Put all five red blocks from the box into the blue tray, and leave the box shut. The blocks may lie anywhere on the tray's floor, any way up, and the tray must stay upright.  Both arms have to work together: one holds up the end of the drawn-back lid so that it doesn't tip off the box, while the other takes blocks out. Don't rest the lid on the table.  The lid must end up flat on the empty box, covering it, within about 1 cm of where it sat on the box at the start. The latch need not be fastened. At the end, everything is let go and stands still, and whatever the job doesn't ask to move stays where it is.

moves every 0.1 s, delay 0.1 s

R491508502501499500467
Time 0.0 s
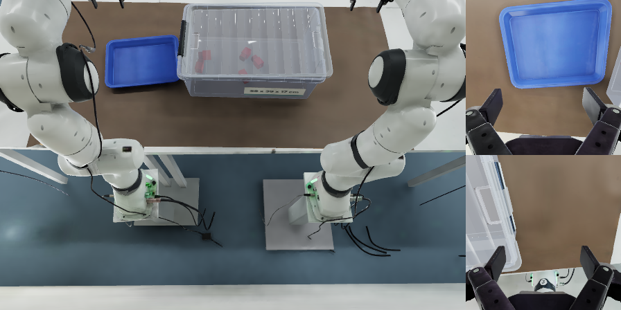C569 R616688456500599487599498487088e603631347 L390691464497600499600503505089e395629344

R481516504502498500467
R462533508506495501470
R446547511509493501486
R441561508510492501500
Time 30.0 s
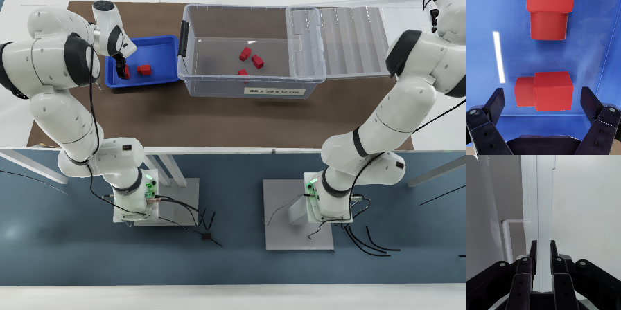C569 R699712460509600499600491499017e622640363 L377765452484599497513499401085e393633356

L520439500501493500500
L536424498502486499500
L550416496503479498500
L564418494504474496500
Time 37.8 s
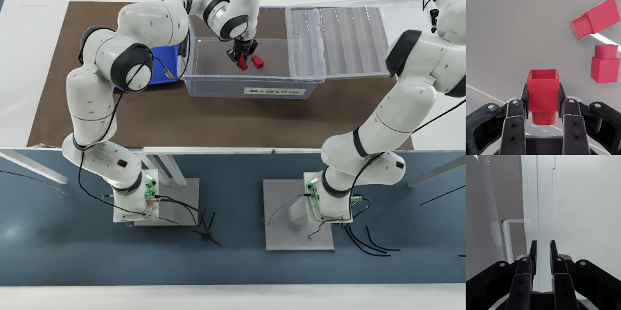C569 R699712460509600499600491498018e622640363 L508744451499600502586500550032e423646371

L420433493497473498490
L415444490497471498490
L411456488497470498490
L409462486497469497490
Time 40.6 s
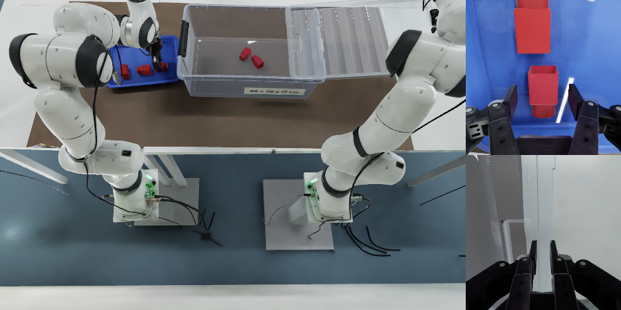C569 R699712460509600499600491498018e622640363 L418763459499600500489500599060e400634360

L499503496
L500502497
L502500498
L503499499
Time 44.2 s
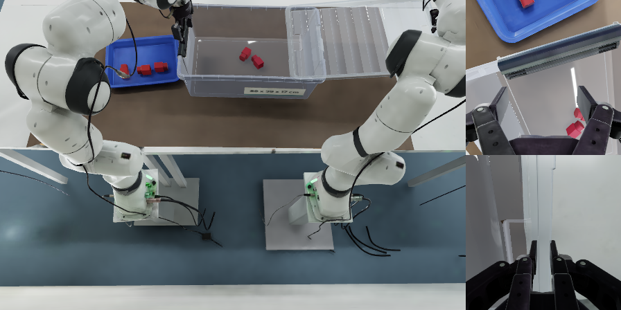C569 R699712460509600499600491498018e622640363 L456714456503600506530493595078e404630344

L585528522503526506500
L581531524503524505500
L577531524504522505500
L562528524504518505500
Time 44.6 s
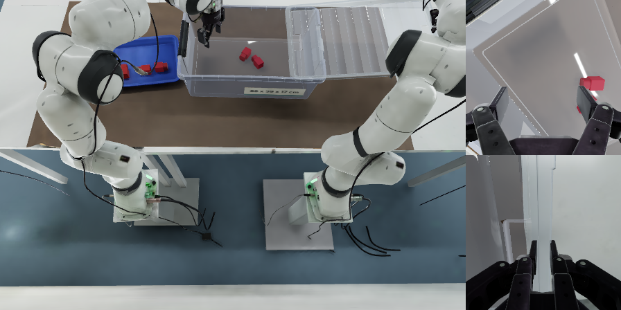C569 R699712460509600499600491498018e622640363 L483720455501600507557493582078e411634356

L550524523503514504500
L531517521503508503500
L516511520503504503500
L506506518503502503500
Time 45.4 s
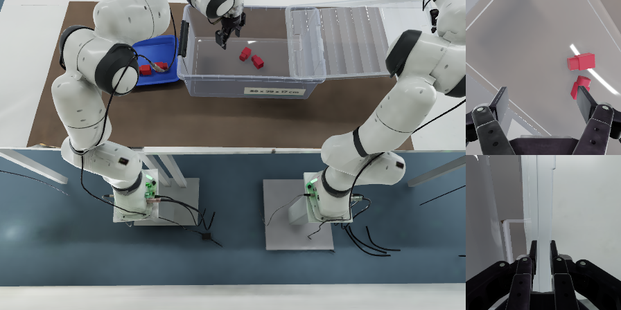C569 R699712460509600499600491498018e622640363 L498726458501600509569493572078e417640366

L503506508
L502504504
L500501502
hold
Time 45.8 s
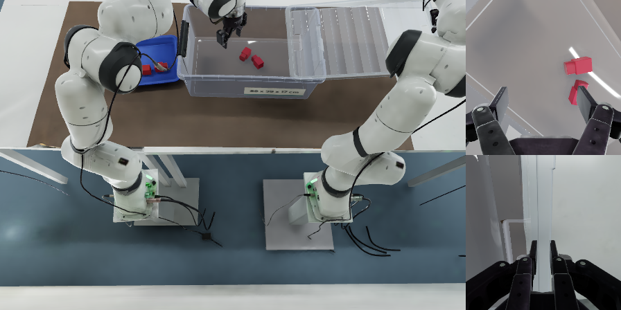C569 R699712460509600499600491499017e622640363 L499728461500600510570493571078e418642368

L498497499
L498497498
L498498498
L498499498
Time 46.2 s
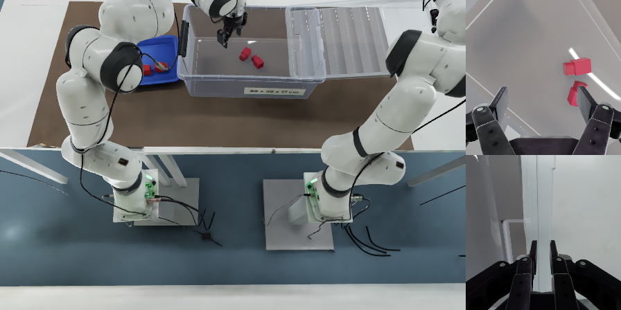C569 R699712460509600499600491499017e622640363 L499728461499600510569494572078e419642368

L498499498
L498499498
L498499498
L498499498
L498499498
L498499498
L498500498
L498500498
L498501498
L499501498
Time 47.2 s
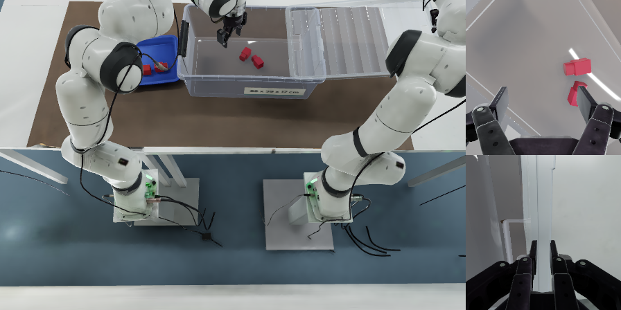C569 R699712460509600499600491499017e622640363 L499727461499599510569494572078e419642368

hold
hold
hold
hold
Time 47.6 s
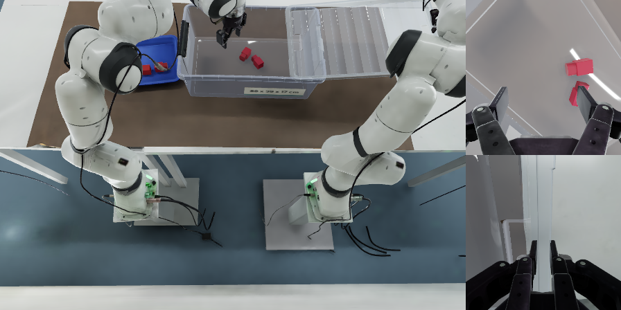C569 R699712460509600499600491499017e622640363 L499727460498599510569494572078e419642368

hold
L512506501500502500500
L523511501501503500500
L544525503501508501500
L562538507501513501500
L575553512501516501500
L582563517501518501500
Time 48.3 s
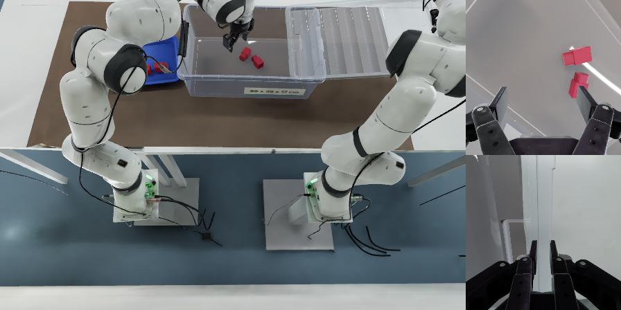C569 R699712460509600499600491499017e622640363 L508732458497599512575494566078e423645370

L569570522500515500500
L554573525499511500500
L533567526499507499500
L518559526499504499500
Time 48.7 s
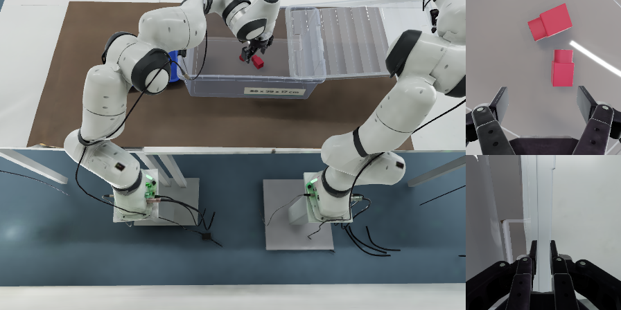C569 R699712460509600499600491499017e622640363 L526751458497599513583495556078e434658378

L509543522
L506530518
L506518514
L507512512
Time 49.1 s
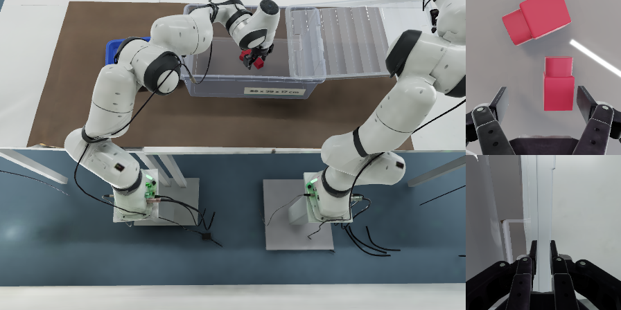C569 R699712460509600499600491499017e622640363 L527764462497599512583496555078e438666382

L507509511501502499460
L507508511501502499460
L506508510500502499460
L506508510500502499460
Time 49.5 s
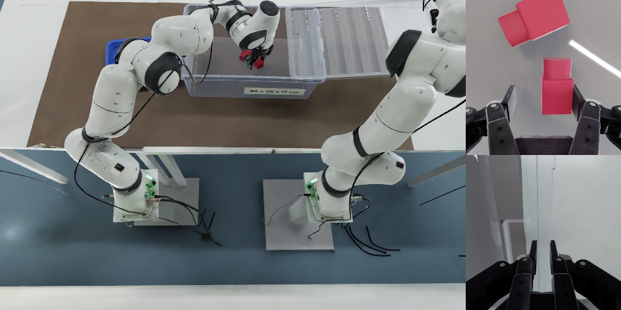C569 R699712460509600499600491499017e622640363 L528765462497599513584495555055e439667383

L506508510500502499460
L505507509500501499463
L505506508500501499469
L504507506500501499469
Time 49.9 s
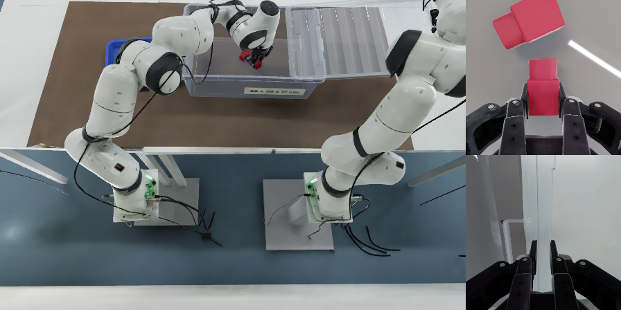C569 R699712460509600499600491499017e622640363 L528765463498599513584495554032e439668383

L503507504499501500469
L502507503
L502507502
L502507502
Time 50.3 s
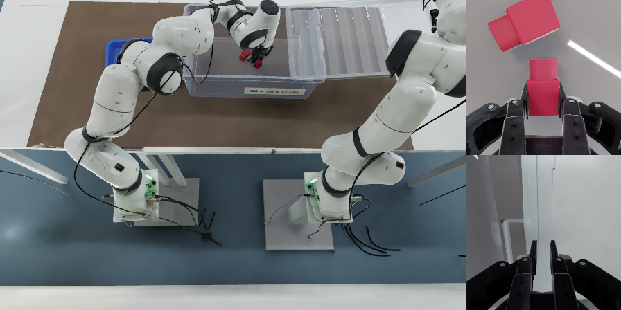C569 R699712460509600499600491499017e622640363 L529765464498599513584494554032e439669384

L501507502
L501506502
L501506502
L501506502
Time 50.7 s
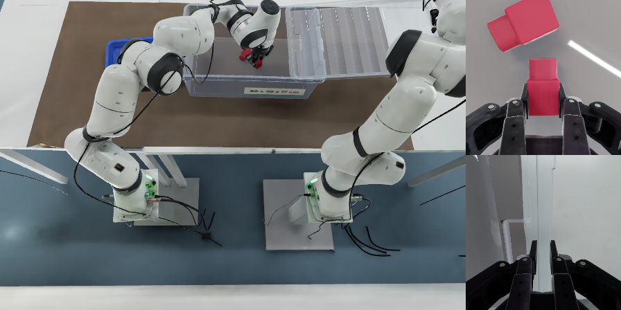C569 R699712460509600499600491499017e622640363 L529765464498599513584495554032e439669384

L501506501
L501495500
L501483498
L497460495500498499490
L493437492499496499490
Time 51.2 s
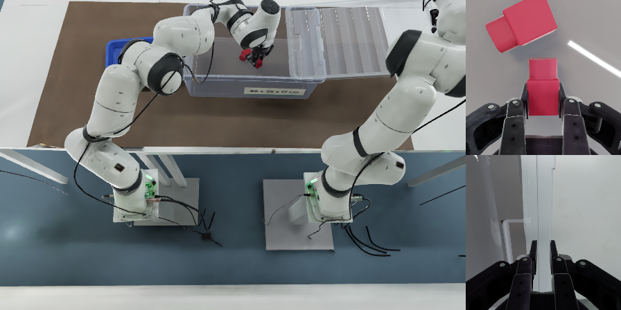C569 R699712460509600499600491499017e622640363 L529765465498599514584494553032e439669383

L474419489498492500490
L457409486497487500490
L439412485496482499490
L425421485496479498490
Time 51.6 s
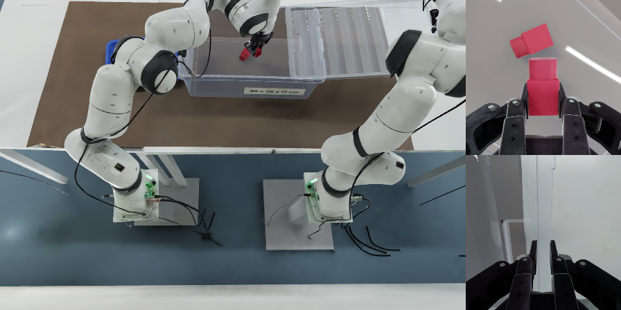C569 R699712460509600499600491499017e622640363 L525745467497599515581494558032e436662380

L413435484496477498490
L407446483496475498490
L403455482496473499490
L402461482496472499490
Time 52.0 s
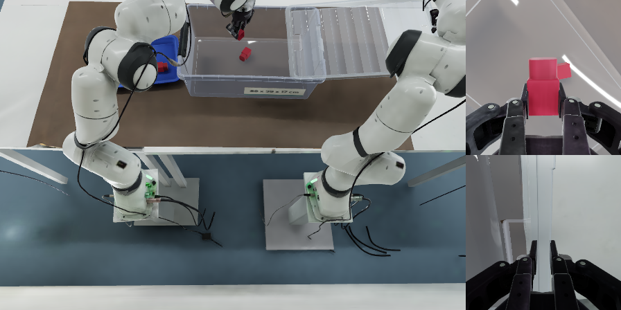C569 R699712460509600499600491499017e622640363 L503725470495599514568493573032e425649374

L402467482496471499490
L403470482496471498490
L404475483497471498490
L404479484497471498490
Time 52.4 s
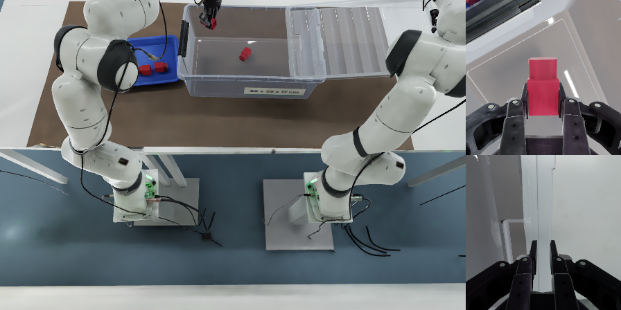C569 R699712460509600499600491499017e622640363 L474715473491599512547494588032e414640366

L405489485497471498490
L407497485497472497490
L415519487498473497490
L423536488498474497490
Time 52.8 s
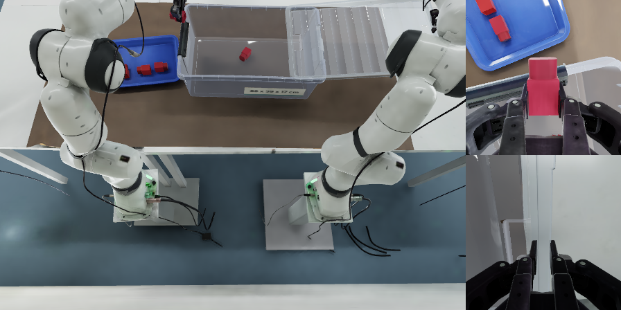C569 R699712460509600499600491499017e622640363 L445711477487599509523494597032e407636361

L443560490499476496490
L459576491500477496490
L473583491500480496490
L481585493500482497490
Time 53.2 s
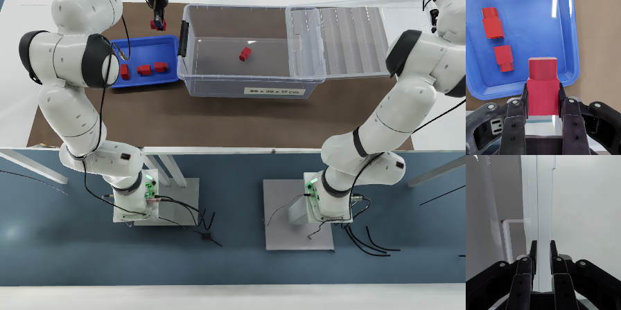C569 R699712460509600499600491499017e622640363 L425728479485599506501494600032e403636362

L486578494500487497490
L488569494500491498490
L489556494500494498490
L490545493500495499490
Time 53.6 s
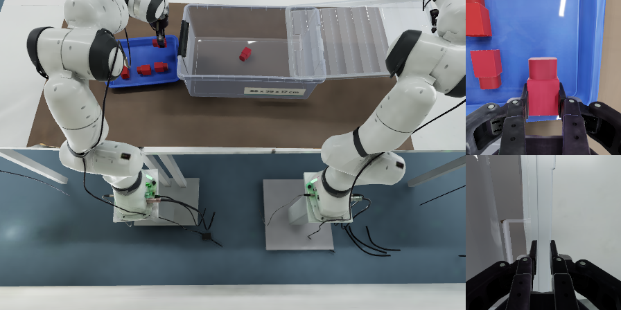C569 R699712460509600499600491499017e622640363 L421752480487599504492494600032e403640370

L492530493500495499490
L493519493500496500490
L494510493501496500490
L494505493501496500490
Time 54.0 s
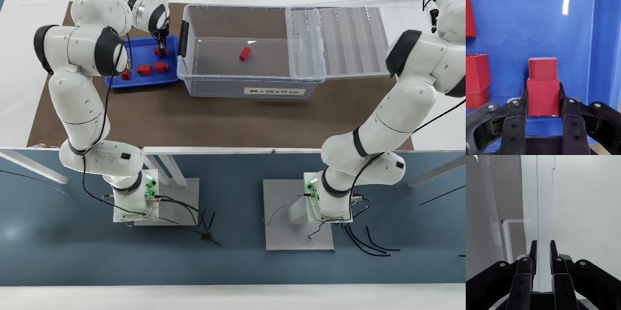C569 R699712460509600499600491499017e622640363 L420763480487599503491495599032e404643375

L494502492501496500528
L494501492501496500528
L494501492501496500528
L494500492501496500521
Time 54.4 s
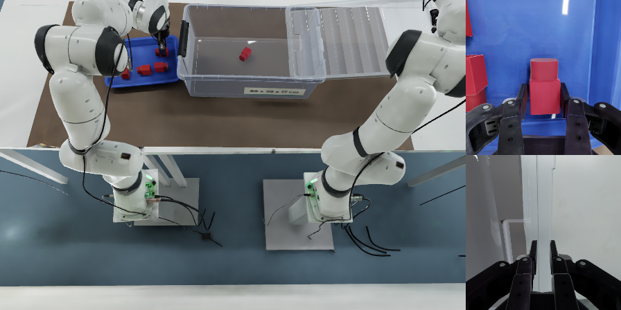C569 R699712460509600499600491499017e622640363 L420764480487599504491495599039e404643375

L494500491501496500509
L495500491500496500500
L495499491
L497497493
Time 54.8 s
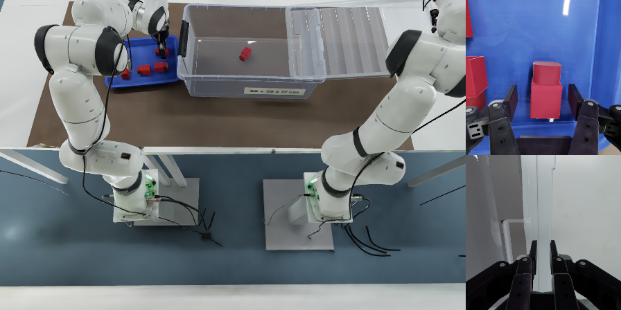C569 R699712460509600499600491499017e622640363 L419765479487599504488495599059e404643375

L499495495
L501494496
L502495496
L502497497
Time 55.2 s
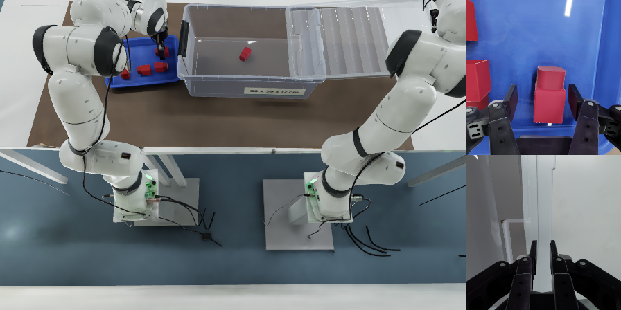C569 R699712460509600499600491499017e622640363 L418765478487599504487495599059e403642374

hold
hold
hold
L499501501
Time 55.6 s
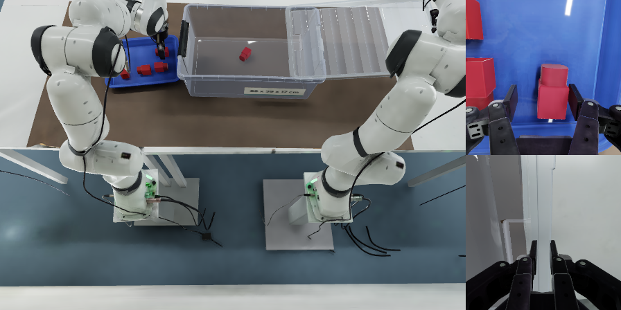C569 R699712460509600499600491499017e622640363 L418764478487599504487495599059e403642373

L500501502
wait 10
L502489501
L503478501
L509455499
L513435497
L522416495
